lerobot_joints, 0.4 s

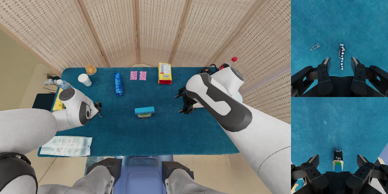R joints 3 -7 -8 -141 27 124 13, 438 -215 207, -7 40 -91, -99 -16 0, 83. L joints -7 6 17 -154 -7 160 101, 406 325 63, 1 -1 -100, -76 65 -1, 45. Camera 218 -21 853, 37 1 -93, 4 -100 1
{"right_j1.pos": 3.2, "right_j2.pos": -7.1, "right_j3.pos": -8.5, "right_j4.pos": -141.1, "right_j5.pos": 27.2, "right_j6.pos": 124.4, "right_j7.pos": 13.4, "right_grip.pos": 97, "left_j1.pos": -6.9, "left_j2.pos": 6.4, "left_j3.pos": 16.6, "left_j4.pos": -154.0, "left_j5.pos": -6.8, "left_j6.pos": 160.1, "left_j7.pos": 101.3, "left_grip.pos": 53}

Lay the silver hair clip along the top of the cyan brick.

{"right_j1.pos": 3.2, "right_j2.pos": -7.1, "right_j3.pos": -8.5, "right_j4.pos": -141.1, "right_j5.pos": 27.2, "right_j6.pos": 124.4, "right_j7.pos": 13.4, "right_grip.pos": 97, "left_j1.pos": -4.8, "left_j2.pos": 13.7, "left_j3.pos": 12.6, "left_j4.pos": -153.7, "left_j5.pos": -12.8, "left_j6.pos": 166.7, "left_j7.pos": 105.5, "left_grip.pos": 53}
